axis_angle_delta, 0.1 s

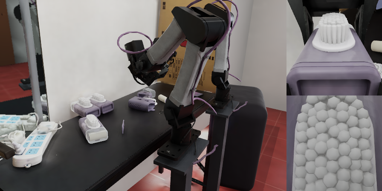R 313 -69 166, 15 88 -45, 80 15 58, 72. L 277 15 195, 38 -88 -30, -80 -14 -59, 69. Camera -272 868 447, 52 -79 -34, -83 -55 0

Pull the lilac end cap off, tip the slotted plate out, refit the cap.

right position: -0.5 0.5 0.7; rotation: 0.82 0.16 0.55 2.4; gripper: 5.2
left position: 0.1 -0.3 -0.4; rotation: -0.61 -0.01 -0.79 1.0; gripper: 5.2
